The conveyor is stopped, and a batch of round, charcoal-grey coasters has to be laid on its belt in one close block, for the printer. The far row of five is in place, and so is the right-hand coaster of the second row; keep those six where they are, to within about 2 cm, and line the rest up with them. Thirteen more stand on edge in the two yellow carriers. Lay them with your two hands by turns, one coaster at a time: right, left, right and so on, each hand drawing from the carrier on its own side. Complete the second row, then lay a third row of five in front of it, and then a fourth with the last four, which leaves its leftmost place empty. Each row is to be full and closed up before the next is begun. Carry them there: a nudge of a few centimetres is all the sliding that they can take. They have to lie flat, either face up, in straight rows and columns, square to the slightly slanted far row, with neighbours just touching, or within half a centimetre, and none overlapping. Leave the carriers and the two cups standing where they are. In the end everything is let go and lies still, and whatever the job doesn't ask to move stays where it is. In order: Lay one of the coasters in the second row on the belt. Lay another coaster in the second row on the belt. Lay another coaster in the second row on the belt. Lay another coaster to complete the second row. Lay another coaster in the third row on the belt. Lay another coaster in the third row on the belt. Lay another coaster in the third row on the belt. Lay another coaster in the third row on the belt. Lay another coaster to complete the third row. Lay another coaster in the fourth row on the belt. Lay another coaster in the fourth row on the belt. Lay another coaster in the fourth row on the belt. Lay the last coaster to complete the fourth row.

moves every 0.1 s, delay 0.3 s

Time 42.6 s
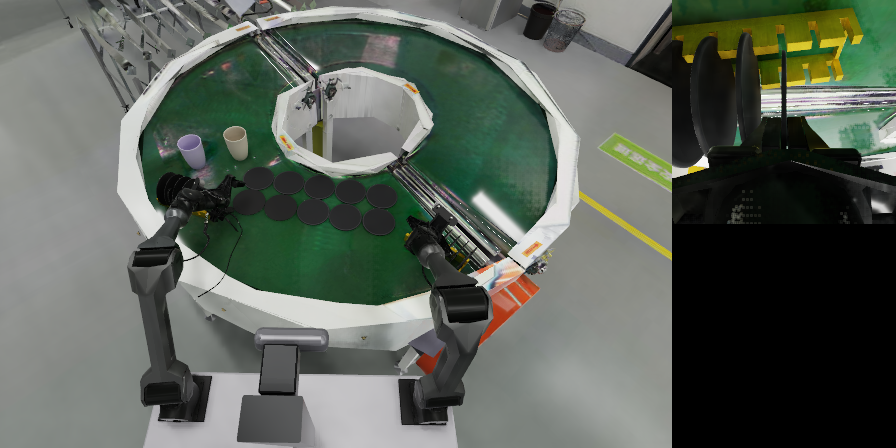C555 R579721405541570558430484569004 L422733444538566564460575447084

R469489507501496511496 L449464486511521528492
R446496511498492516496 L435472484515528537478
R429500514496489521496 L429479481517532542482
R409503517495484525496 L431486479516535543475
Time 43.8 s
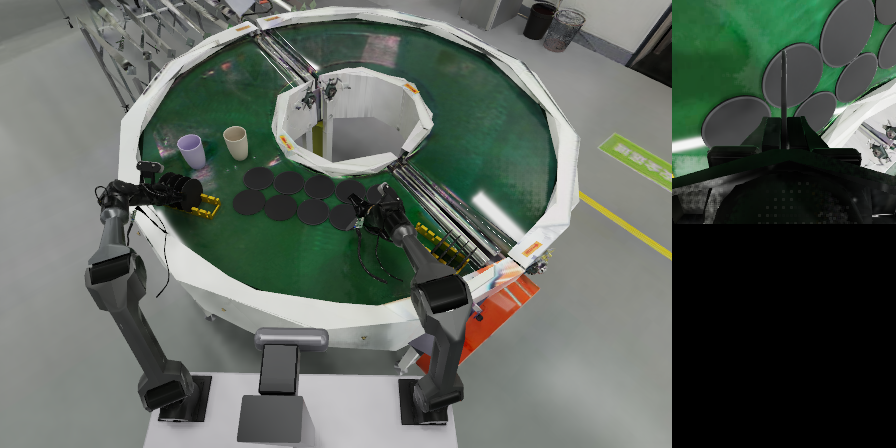C555 R516719413471582549432447550004 L382718431526573563404512525017

R443502503503494519496 L497505502
R460501504504498514496 L497503501
R473499505505501511496 L497501501
R483494506505503509496 L497501501
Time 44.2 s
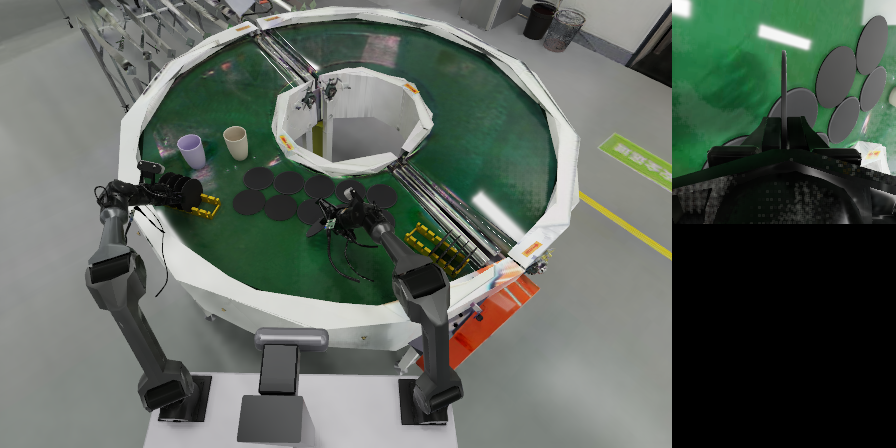C555 R492727411448577538436436543004 L381720432525574563404510527017

R489492505505503507496 L497501501
R492489504504504506496 L498501501
R493486504503504506496
R494484504503504506496
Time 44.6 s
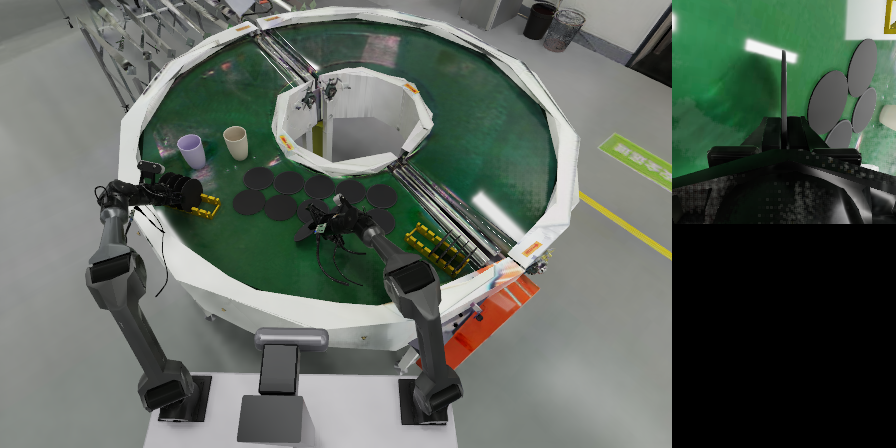C555 R487732411444574537438433540004 L381720432525574563404509527017

R494483503503503506496
R494482503503503506496
R495482503503504505496
R496484503503503504496
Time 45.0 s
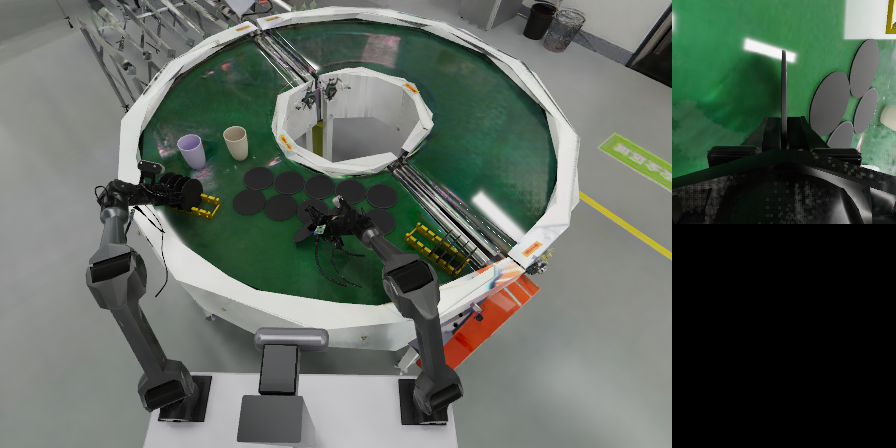C555 R486733411443573538439432540004 L381720432525574562404509528017

R497487502502502503496
R498491501
R499495500
R500498500
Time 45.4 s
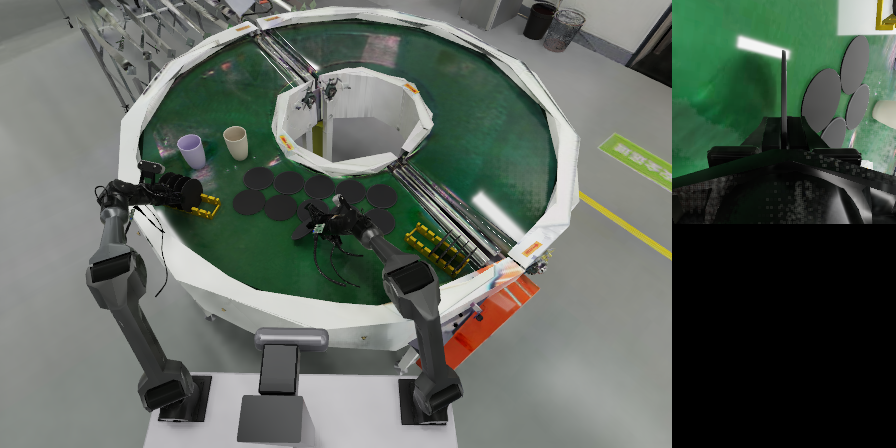C555 R485730412442571541442429540004 L381720432525574562404509528017

hold
hold
hold
R496505499 L501501501
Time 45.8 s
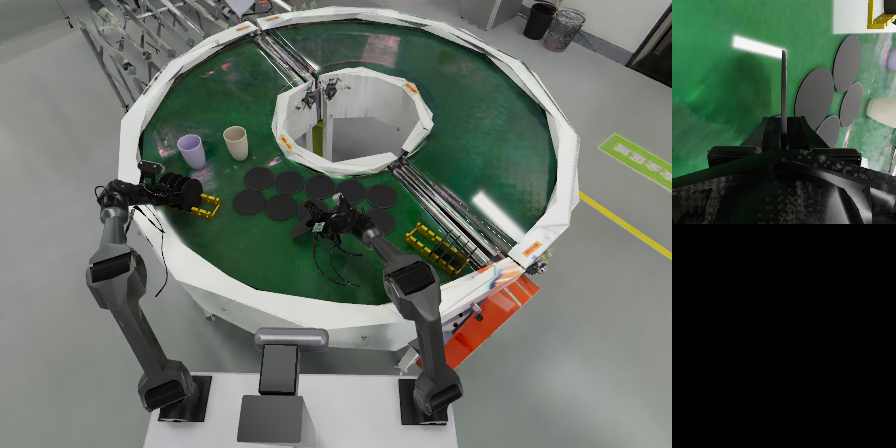C555 R485729412442570541443429540004 L381720432525574562404509528017

R491510499 L502501502501499500500
R491513499 L503502503
R494517499 L503504504501498500500
R498516500 L504506505
R500513500 L506507506
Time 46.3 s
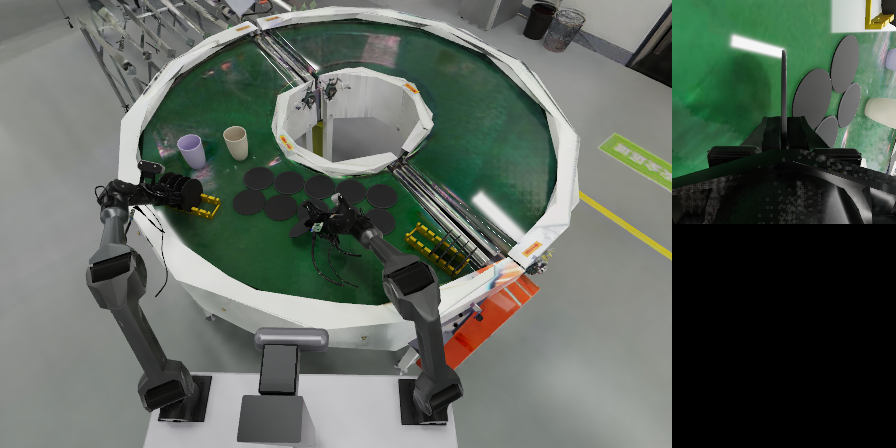C555 R483729412442569542443428540004 L381720432525574563404509527017

R501510500 L507508506
R500508499 L506508506
R500507499 L505505506
R500507499 L505503505
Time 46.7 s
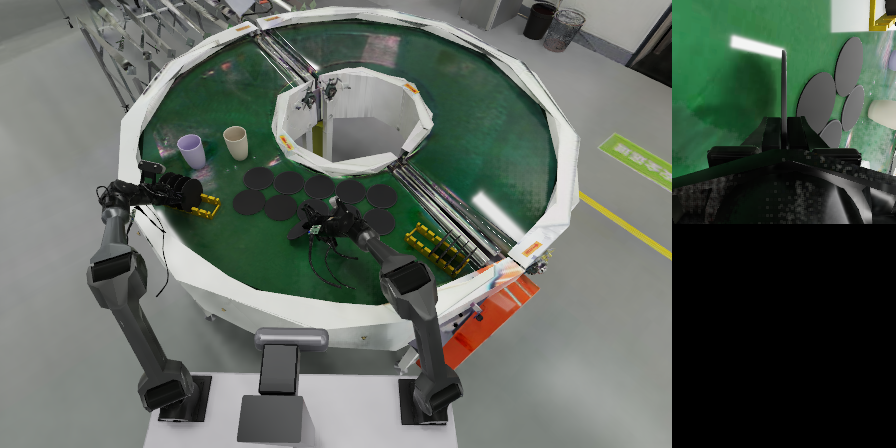C555 R483732412442569542444428541004 L381722433524574563404509527017

R501510499 L504500505
R500511499 L504498505
R500508499 L504498504
R500505500 L503498504
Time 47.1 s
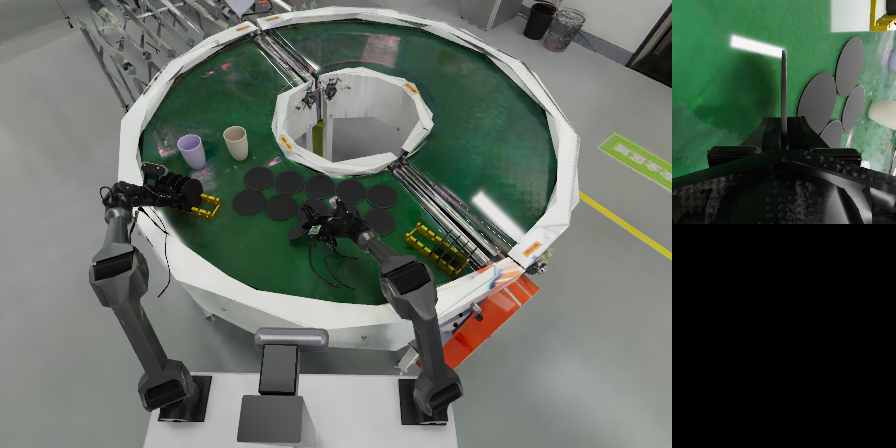C555 R483733412442570542443428540004 L381724434524574562404509527017

R500502500500500500515 L504497504
R500502500500500500515 L503498503
R500502499500499500510 L502498502
R500503499 L501498501
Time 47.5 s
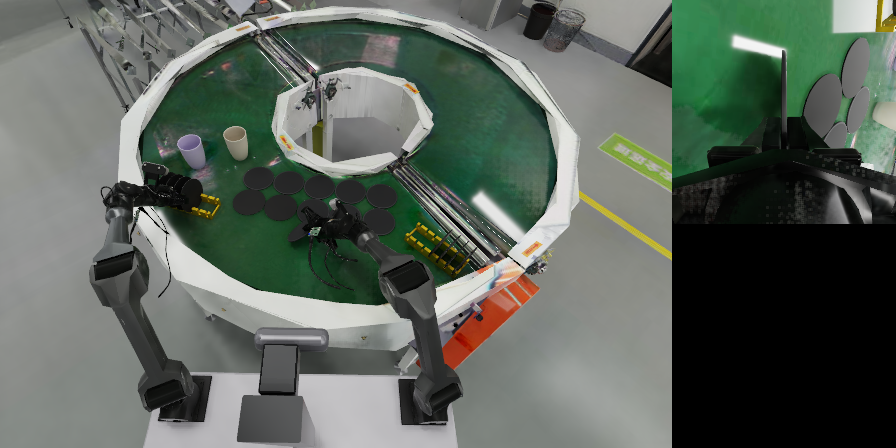C555 R483734412442570542443428540008 L382724434524574563404509526017

R500503499
R500502499
R501502499499500500517 L501501502
R501501499499500500517 L501504504
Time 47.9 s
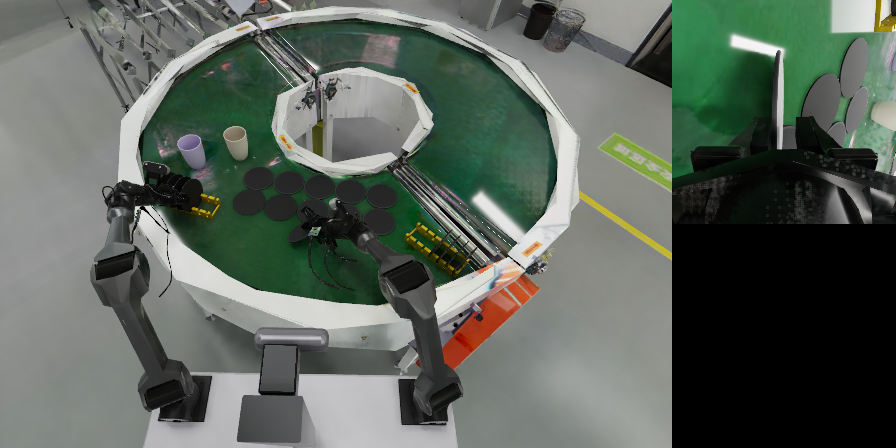C555 R483734412442569542443428540018 L382724435524574563404509526017

R502500498500500500526 L503508507500501500500
R502500498500501500518 L503511509
R503499498500501500526 L503512509
R504496499501501500518 L503510508500502500500
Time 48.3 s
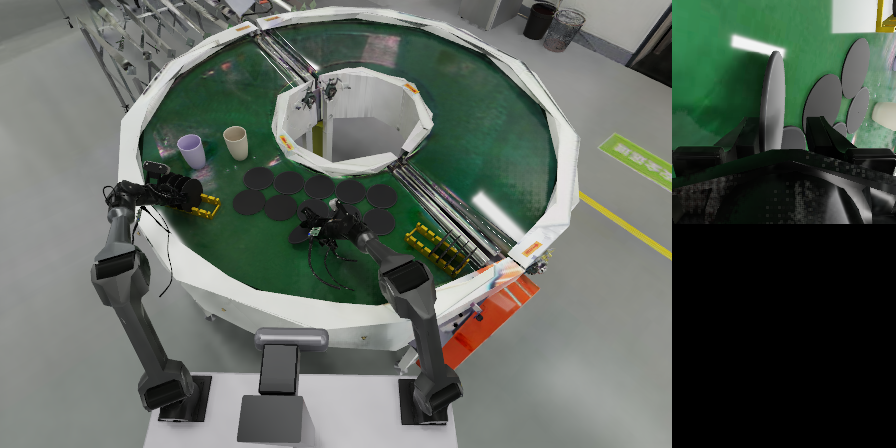C555 R483735412442570542443428540043 L382724436524574563404509526017

R505493499502501500522 L502505505
R505492499503502500515 L501502502
R506491499504502500507 L500500500500501500484
R507492499504502500500 L500499500500501500484
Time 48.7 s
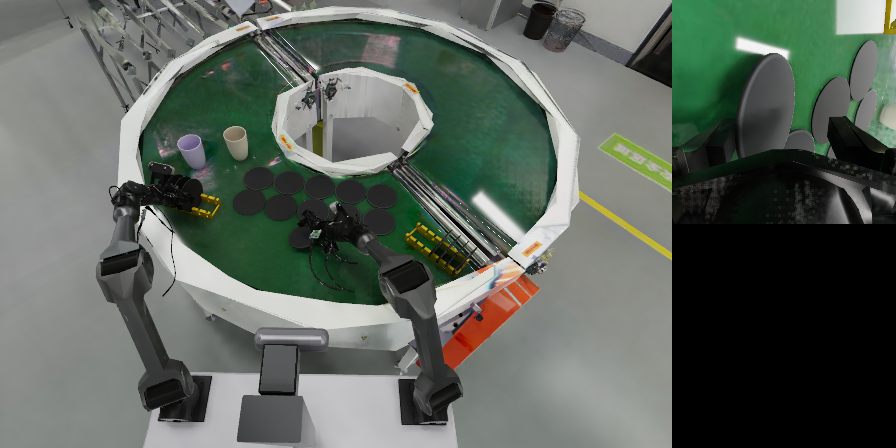C555 R484737410442571541442429541076 L383728438525574563404509527017

R507492499503502499500
R507492499503502499500
R507491498503502499500 L500490500501500501500
R508491497503502499500 L500481500503500502497
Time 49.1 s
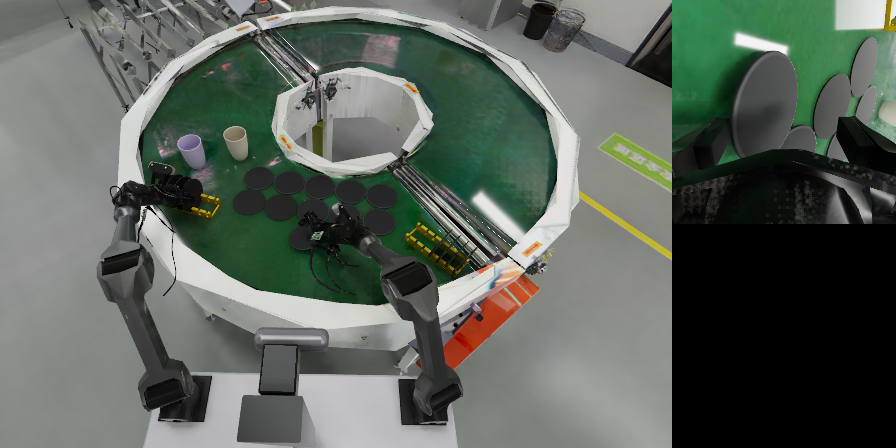C555 R485736409443570543443429541083 L383728439525574563404509527004

R507485497502502500500 L501467499506500503497
R506480498 L501454498508501504497
R513470497502501498500 L508454498507499501497
R520464494501501496500 L514461497505498498497
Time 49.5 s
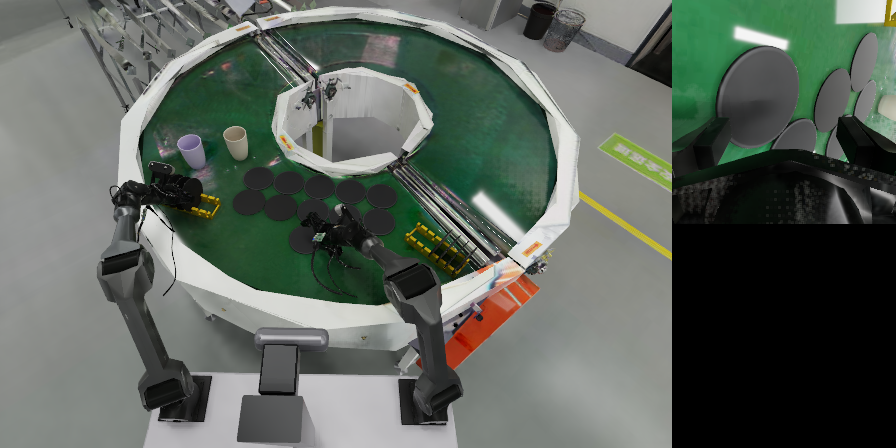C555 R488734408445570545443429541083 L384726439525573564404508528004

R540466490500502489492 L540479495499492485497
R557471487499504484492 L562494492493488474497
R578482486500509477478 L585505486486481463497
R592490485500512473482 L597510480482477457497
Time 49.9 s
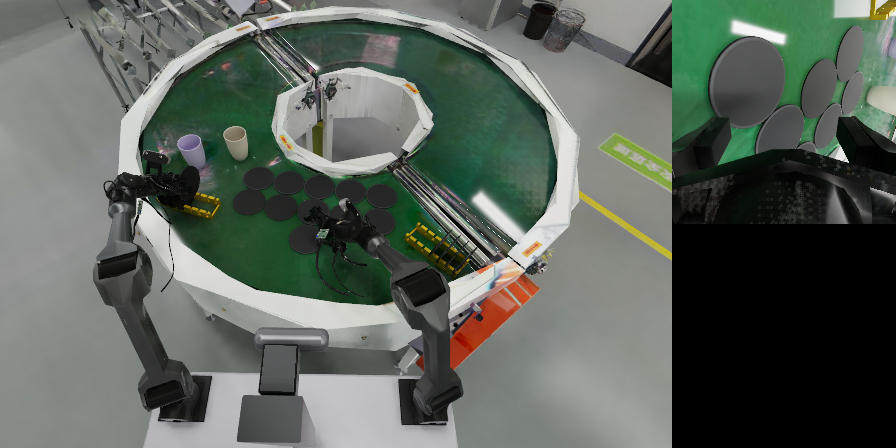C555 R493723406448571547442430541079 L388713439525568569404509526004

R605496485501516469475 L597512470477473455497
R612499485502518467482 L592514464475471456497
R612501485503519466474 L578520461474473462497
R609502486503519465482 L566526460475475467497
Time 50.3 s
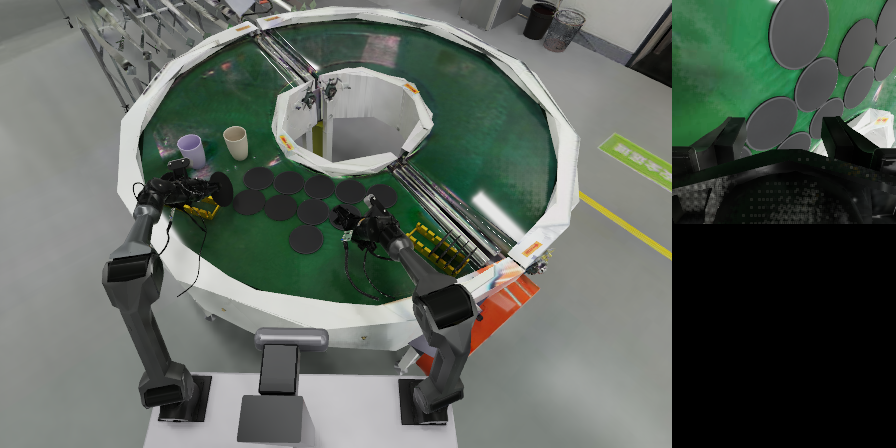C555 R520716400473582551430447548050 L419716433539567563415552498004

R597503488503517467483 L548530466480481476497
R588505490503515469490 L534532472484485483497
R571508495502510475495 L520529482490492491497
R559510499501507479500 L511525488494496496497
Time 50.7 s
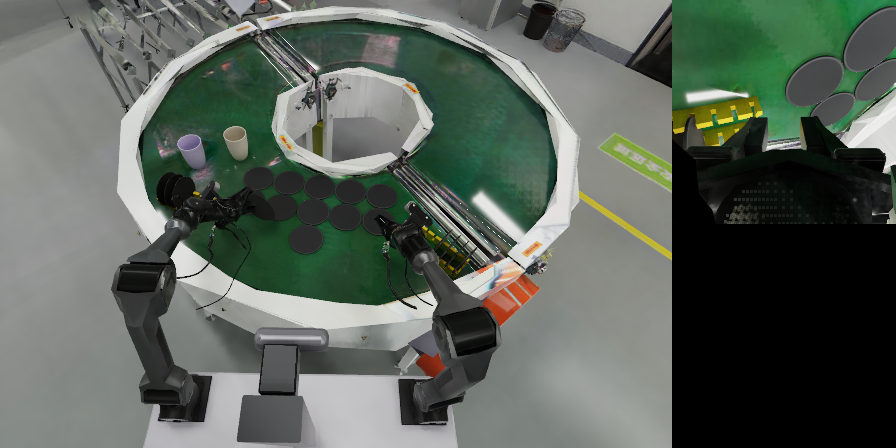C555 R558715394518582555428474564018 L445724420547566558449575457004

R542512504500504484500 L506519492497500499497
R529513508499501488500 L504518493497502500497
R517514509498499491500 L503516493497503501497
R512514508498498493500 L504515492496504501497
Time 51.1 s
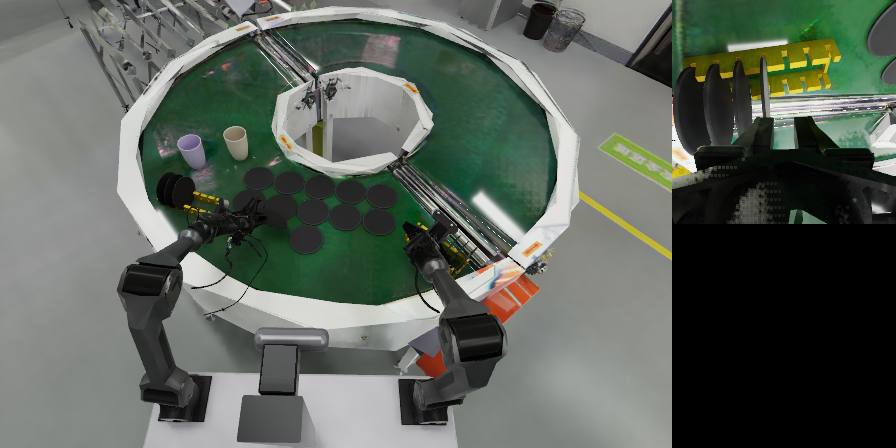C555 R574716392537576554431484570015 L448728418546565560458576450004

R509512506498498494500 L504514492496504501497
R508511505498498494500 L504514492496504500497
R507510504497498494500 L504513492497504501497
R507509503497498494500 L504513492497504501497
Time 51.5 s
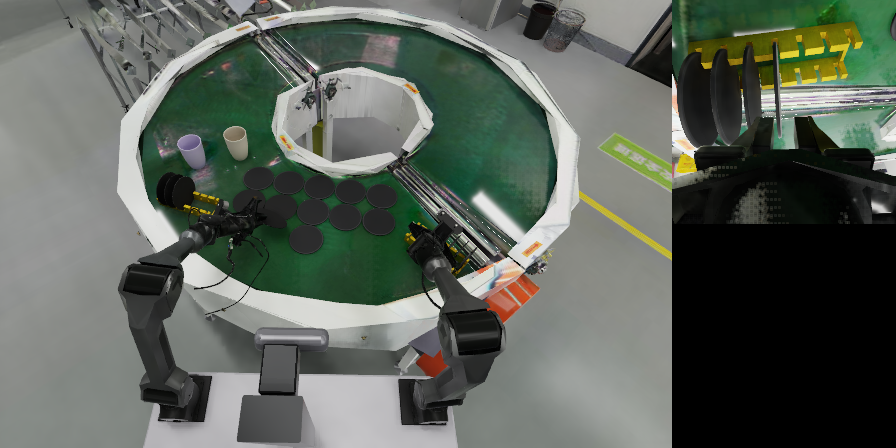C555 R577718394539574555431485570015 L448729418546565561459576450004

R507508503497498495500 L504510493497504500497
R507508503497498495500 L504507494498503500497
R506506503498499495500 L503504496
R504503502499499496500 L501502497
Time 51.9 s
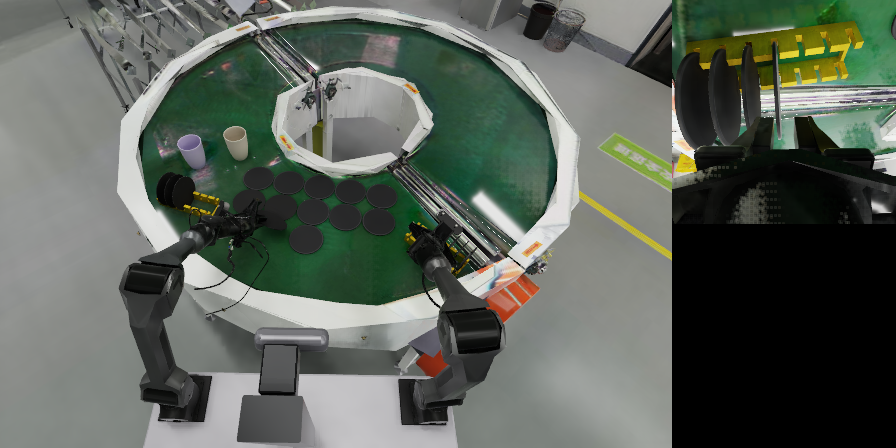C555 R577719394540574554430486570015 L448731417546566559458575449004

R502501501
hold
hold
hold
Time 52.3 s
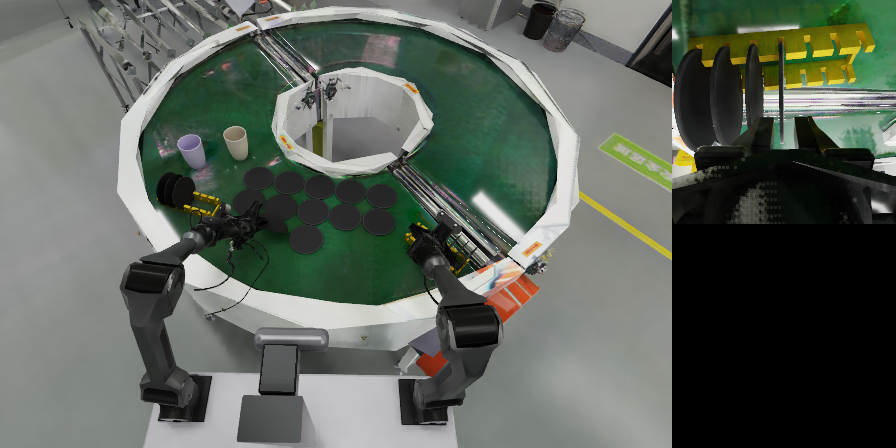C555 R579720395542573554429489570015 L449732416547567557456574449004

hold
R501501501501499500500 L503502500
R502502502502498500500 L505505500
R502504504503498500500 L505506500
R503504505503498500500 L503506501
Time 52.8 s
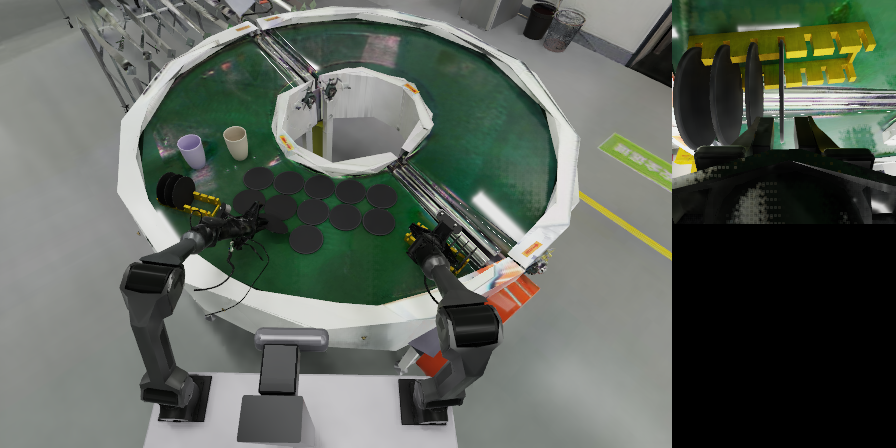C555 R579720395542573554429490569015 L449732416547567557456574449004

R504505505 L500504502
R504505505 L498502502
R504504504 L498501502
R504503503 L498501502
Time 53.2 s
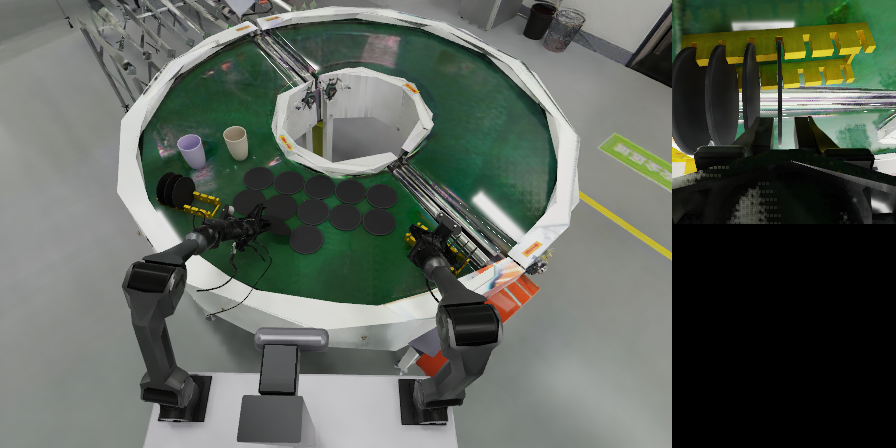C555 R579722396541572557427488567015 L451734415548567556456574450004

R503501502 L498503502
R502499501 L499506501
R502499500 L500505501
R502498500 L500503500
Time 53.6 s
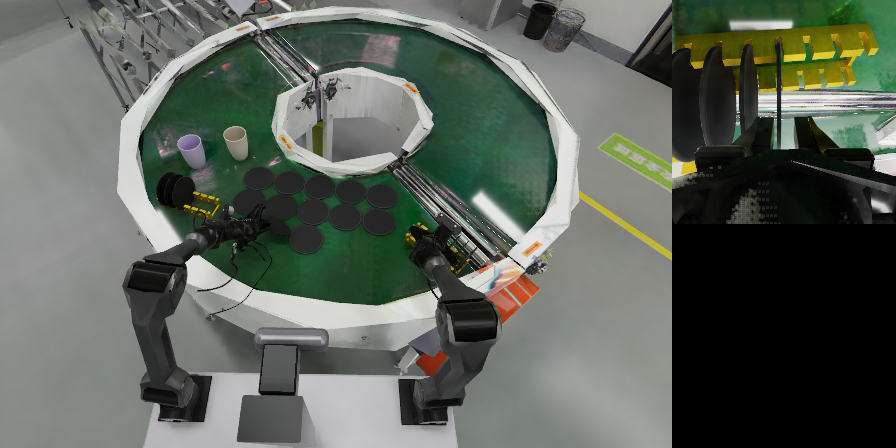C555 R580723397540572557427488567015 L450734416547567557456574449004

R502498500 L500501500500500500516
R502498500 L500501500500500500516
L500502500499500500511
hold
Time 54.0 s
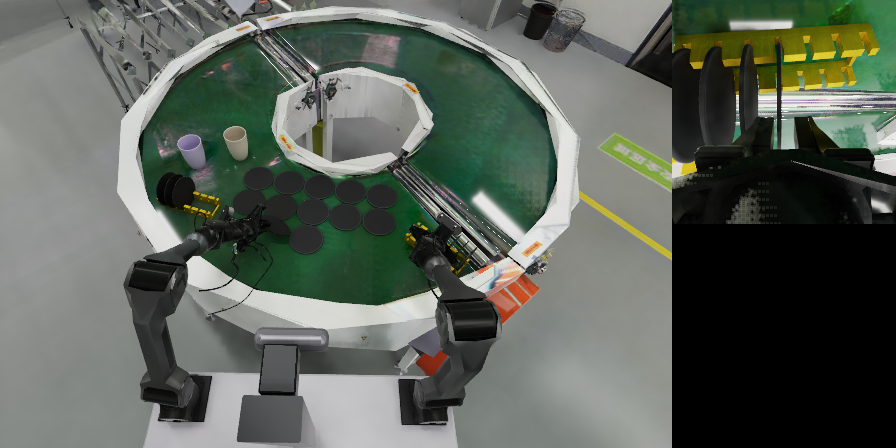C555 R580723397540571557427488567015 L450735416547567558457574449008

hold
hold
hold
R501501502 L500499500500500500518
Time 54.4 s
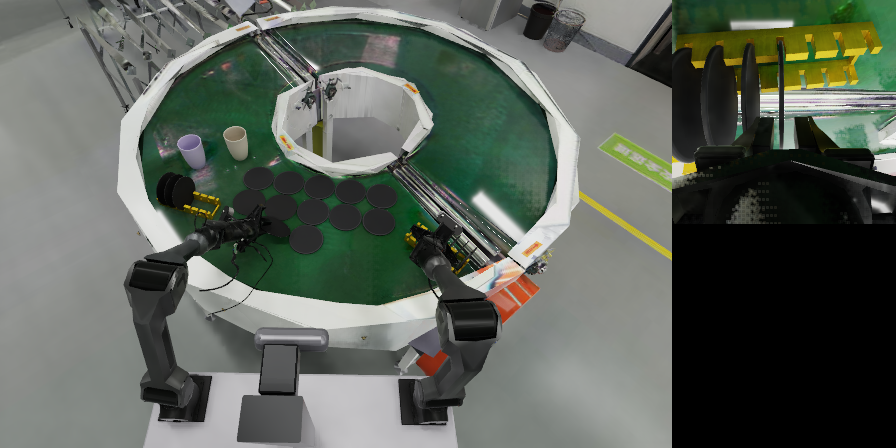C555 R580723397541571557427488567015 L450735416547567557457574449019

R502504504499501501500 L500499500501500500518
R504508506 L499499499501500500525
R506511508497502500500 L499498499501500501518
R506512507497502500500 L498499498501499500525
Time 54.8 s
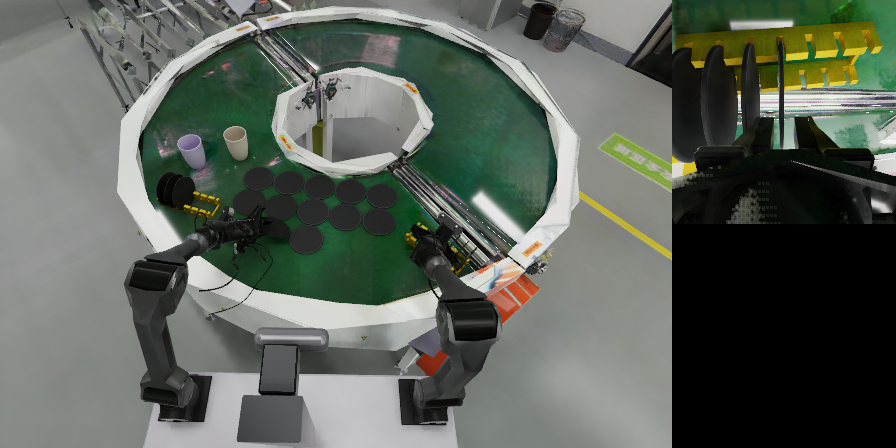C555 R581724397541572557427488567015 L450736416547567557457574448036

R505510507 L497498497501499500518
R503507505 L497498496501499501523
R502503503 L496496497501498501515
R501501502500500500484 L495494496502498501507
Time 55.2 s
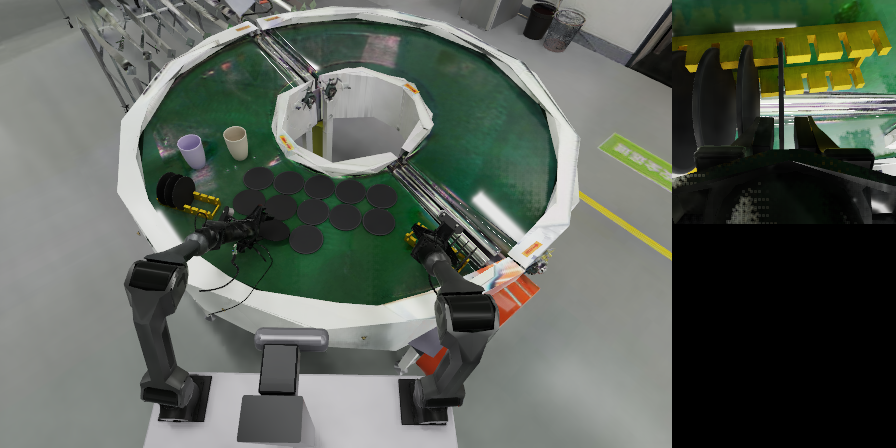C555 R582727399541573554429489569015 L450736415547567557456574449069

R500500502500500499484 L495494495502498501500
L495494494502498501500
L495494495502498501500
R501490502503500500500 L494493494503497501500
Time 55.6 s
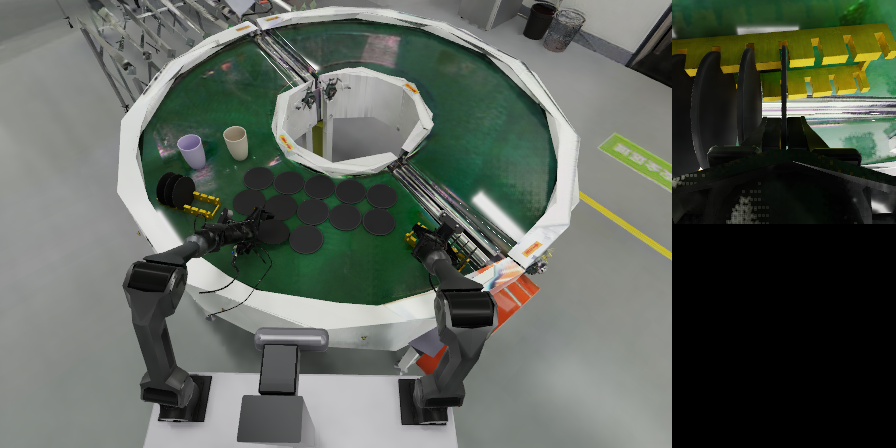C555 R583728400541574554429489569004 L449736414545568558456573448084

R503481502505501500496 L493493493503497501500
R506467501509502500496 L494487494502498501500
R508454500512502500496 L496481495
R506454499512502501496 L491469500503502502500
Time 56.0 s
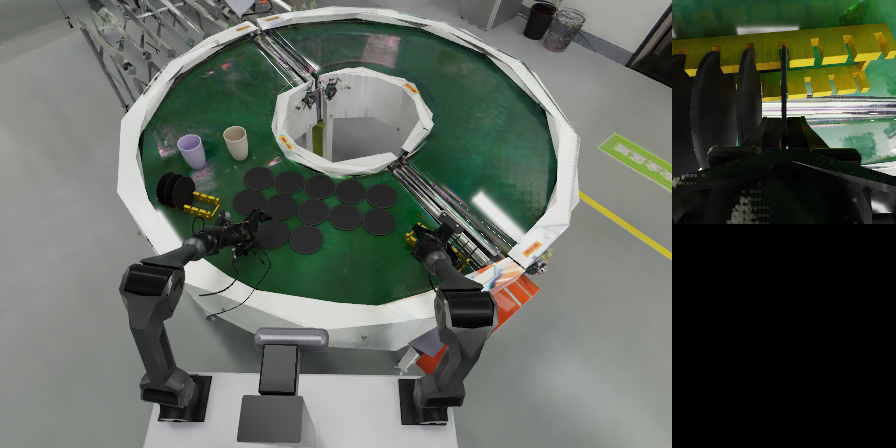C555 R583727400541573554429489569004 L447735412542568560456574448084

R503461498510502502496 L486461505505505504500
R492477497505500506496 L471456519511511510492
R483489497500499509496 L456454531515516516492
R467497498497495514496 L435463540519521524478
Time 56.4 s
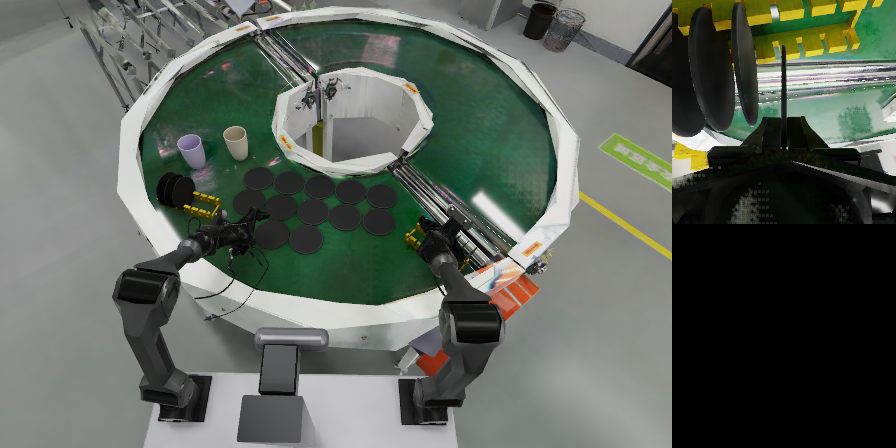C555 R585715400542567562431479569004 L446728412542567561454574451084

R455500499495493518496 L421473543520524531482
R439501502495488523496 L406486537519525536475
R428501504495485526496 L398491531518525538482
R419502508496482529496 L396494520516523537474
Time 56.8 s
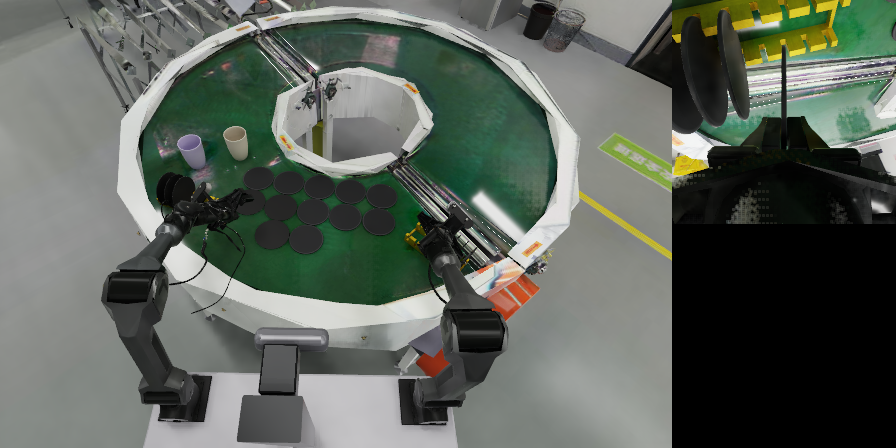C555 R578714399532573560433473569004 L429714424542565563430568478060

R414504510496481530496 L397495512514521535481
R413506514498482531496 L412498506511517530483
R415505516499483530496 L425500503508514525490
R423503518501486528496 L447501504506509518495
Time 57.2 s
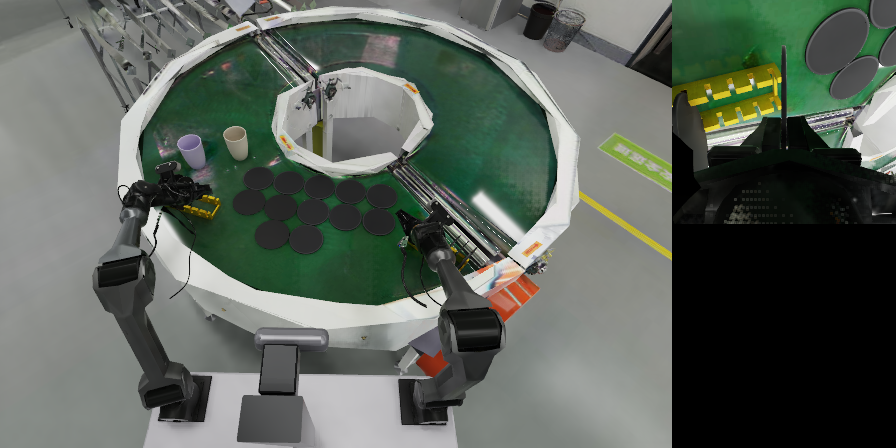C555 R554716400499583555433459561004 L395715431534571562407535511026

R431501518502489527496 L466501506505507512500
R442503517503493524496 L483498509505503507500
R450504516504495521496 L492496510505500503500
R462507514504498516496 L495492509505499501500
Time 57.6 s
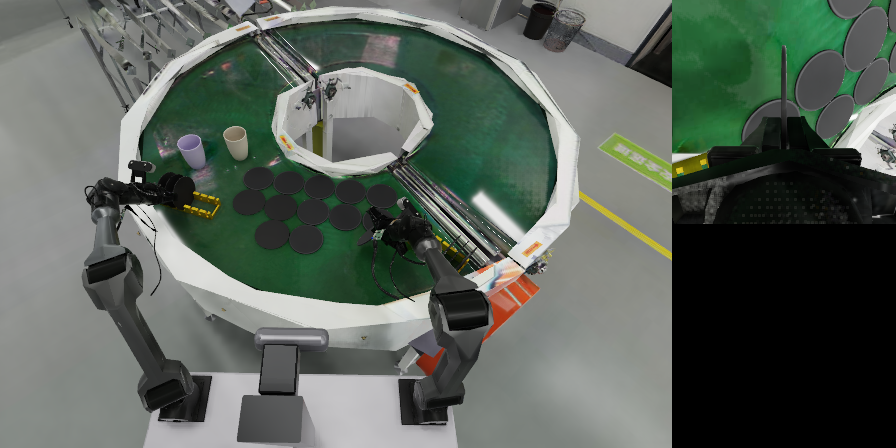C555 R530721403466581547436443552004 L375719430527576560404513526017

R471508513505501513496 L497489508506498501500
R480507510505503509496 L497486507506498501500
R486507506504503507496 L497486507506498501500
R491503503502503506496 L497486507506498501500
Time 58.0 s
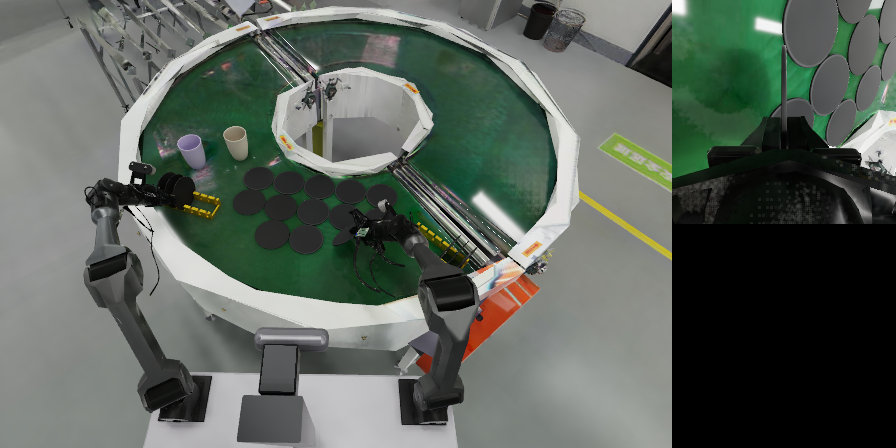C555 R516728406449574544443433547004 L374722431527577559405511528017

R494500502502503505496 L497485507506498501500
R495495502502504505496 L498487506505498500500
R495492502502503504496 L499488504504498500500
R495490501501503505496 L499490503503499500500
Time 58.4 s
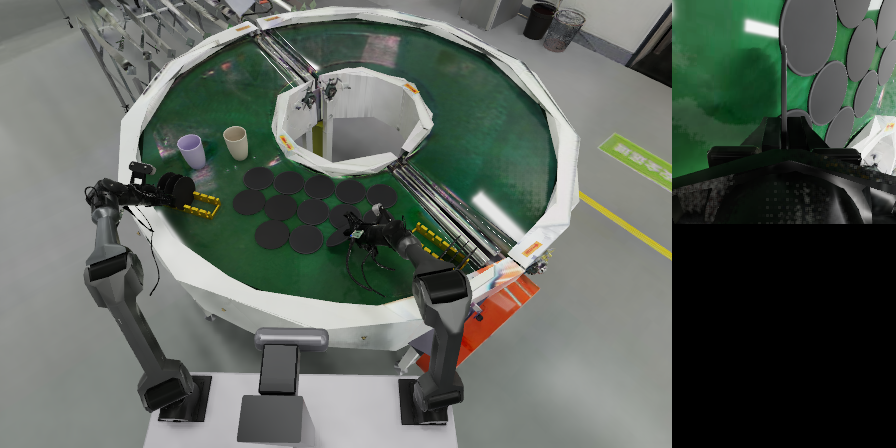C555 R514732407448572546444431546004 L374722431526576559405510528017

R495490501501503505496 L499493501
R496490501501503505496 L500498500
R496490501501503505496
R496491501501502504496
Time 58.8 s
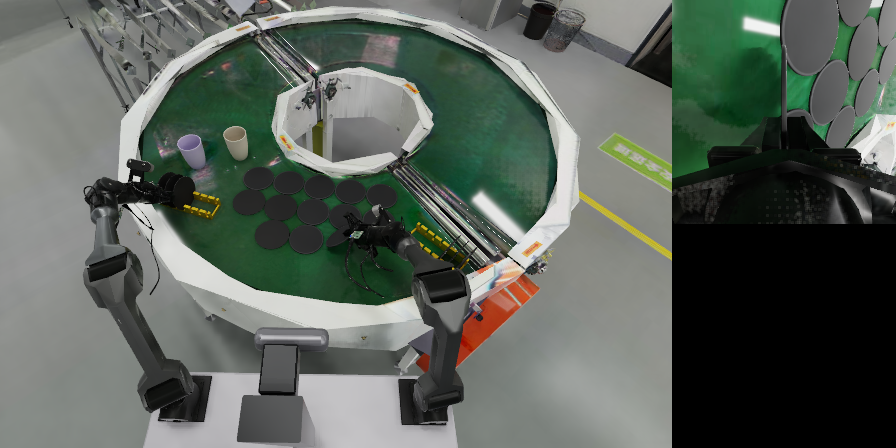C555 R514733407448572546444431546004 L373719432525574562404509527017

R497492500
R498493500
R499496500
hold
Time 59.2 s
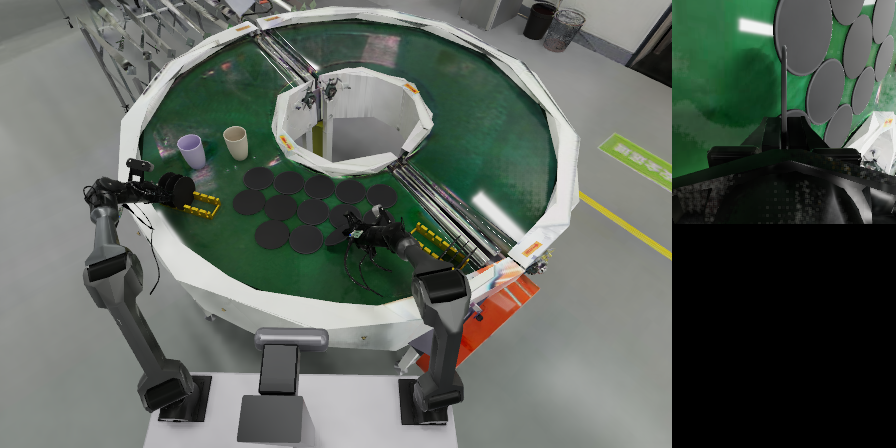C555 R513732408447570548448429547004 L373719433525574562404509528017

hold
hold
R498505500 L501502502
R495510500 L502503504500498500500
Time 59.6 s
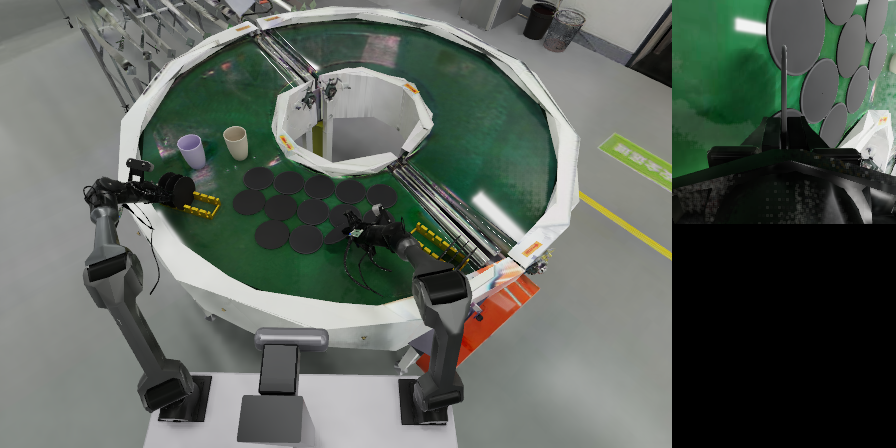C555 R513731408447570548448428547004 L373719433525574563404509528017

R495510500 L504505506
R497511500 L506509508
R499509500 L508512508
R499507500 L507515508
R499506499 L505515507
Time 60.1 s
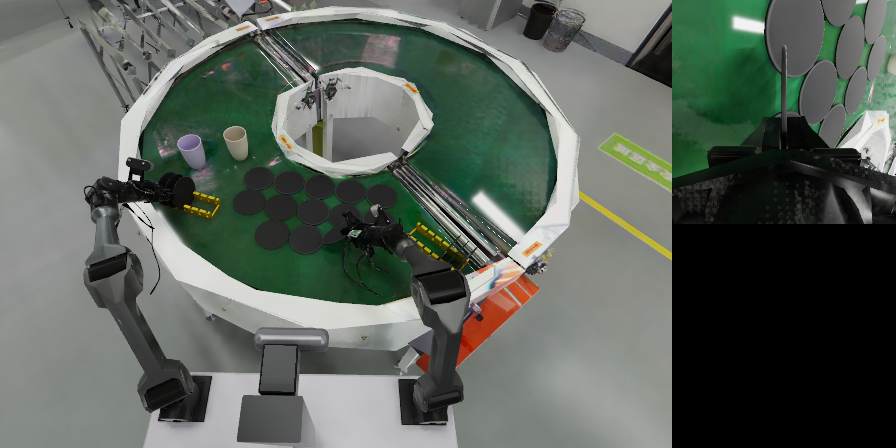C555 R512732408447569550449427546004 L373719434524573564404508527017

R499506499 L504512507
R500508499 L503507506
R500511499 L503504504
R500509499 L502504503
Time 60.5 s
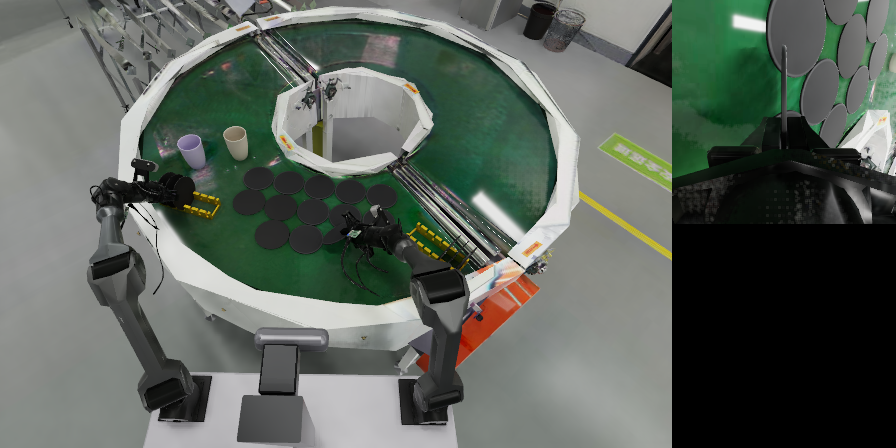C555 R512732408447569550449427546004 L375722435524574563404509527017

R500506500 L502504503
R500504500499500500515 L502504502
R500503499499500500515 L502504502
R499503499499500500510 L501504502
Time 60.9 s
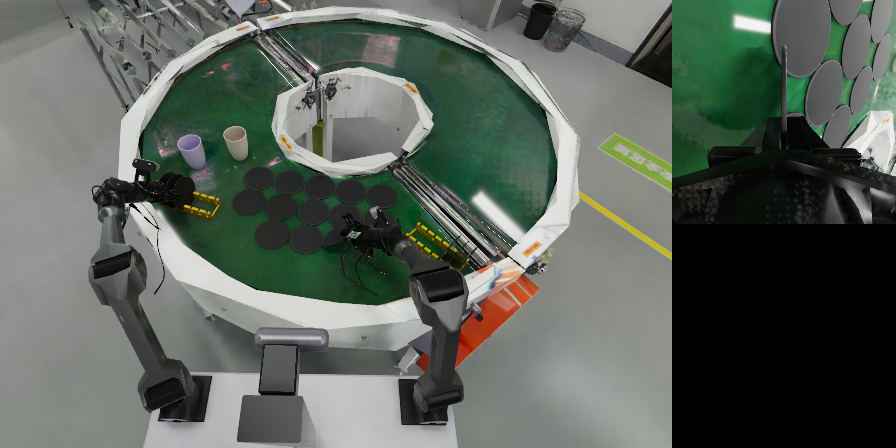C555 R512734408447569549448428546006 L375722436524573563404509526017

R499503499 L501503501
R500503500
R500503500
R500502500499500500517 L500502502
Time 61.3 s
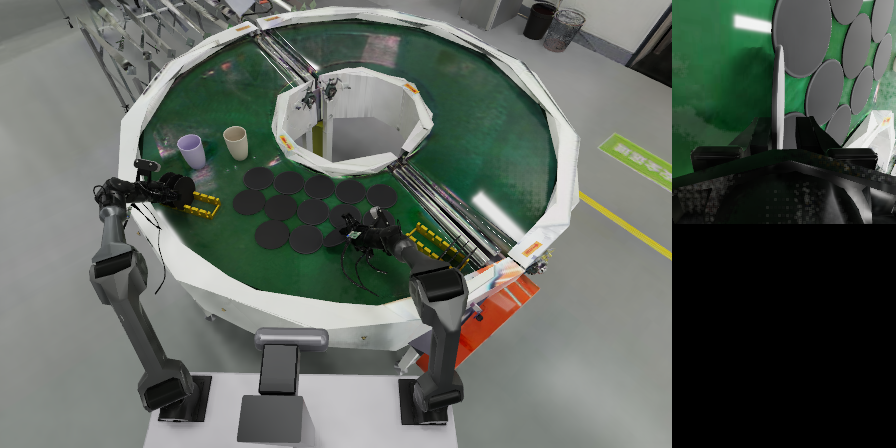C555 R512734408447569549448428546018 L376723437524574563404509526017

R500500500500500500517 L501505504
R501499499500500500526 L502508507
R501499498501500499518 L503511508500501500500
R502499498501500499526 L504510508
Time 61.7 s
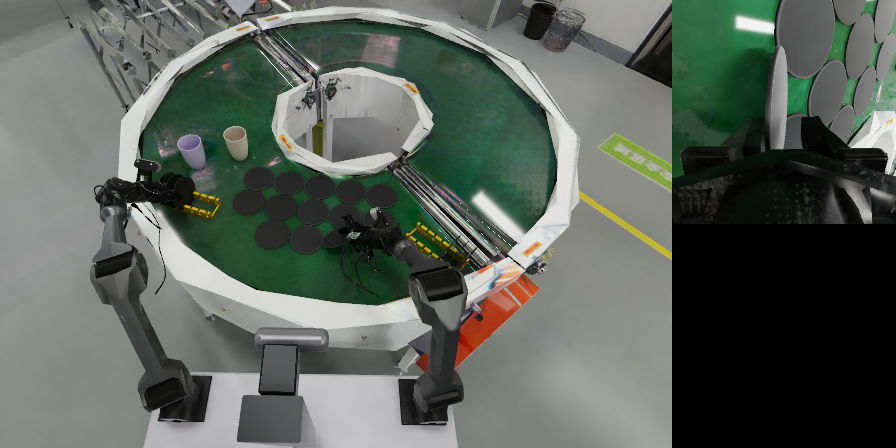C555 R512735408448570549449428547034 L376724437524574563404509526017

R503499497501500499518 L503509508500502500500
R504497497502501499522 L502504505
R504495497502501499515 L501500502
R505495497503502499507 L501499499500501500484
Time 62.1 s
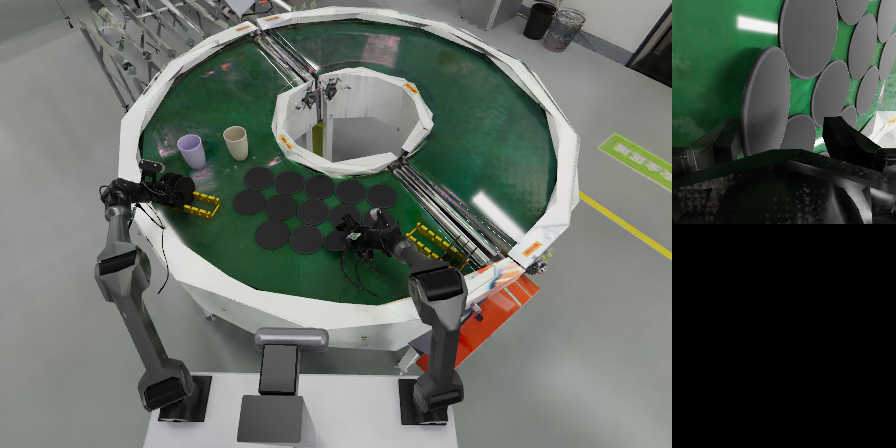C555 R512736407448570548448429548068 L377728440525574563404509527017

R506495496503502499500 L501498499500501500484
R506495495503502499500 L502498498
R506494495503501499500 L501498498
R506493495503501498500 L501489499501500501500
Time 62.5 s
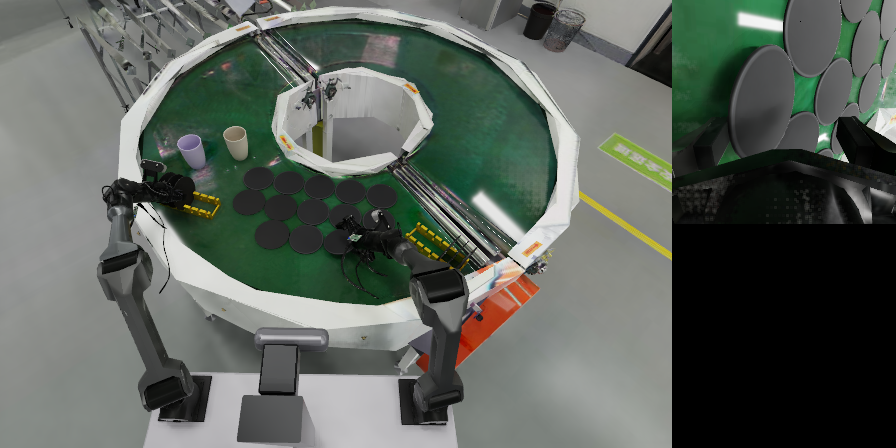C555 R514736406450570550449429548083 L377728441525574563404509527004

R507493494503501498500 L501480499503500501497
R507488494 L502466499506501502497
R505483495 L502453498508501503497
R508473493500500498500 L507454497507499500497
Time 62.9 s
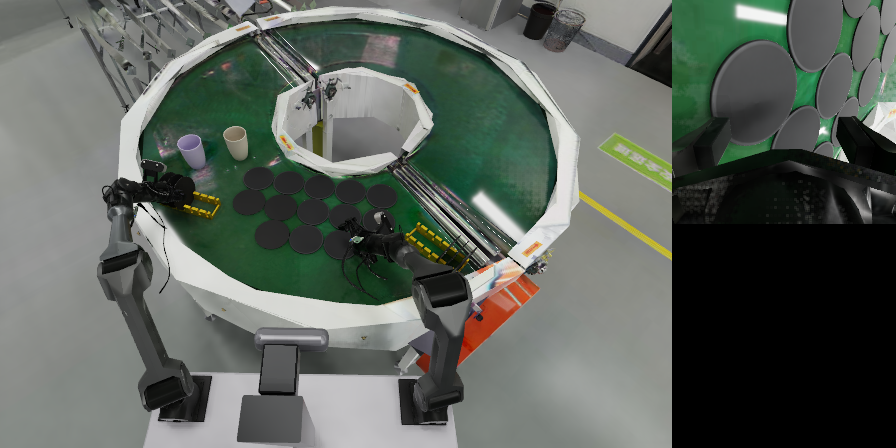C555 R516734404452570553449429548083 L377728441524574563404508527004

R512466490500499497500 L513461497505497496497
R522465485499499493492 L531479493499489483497
R530468481498499488492 L548494490493482470497
R544479478498502482478 L563505484487474458497
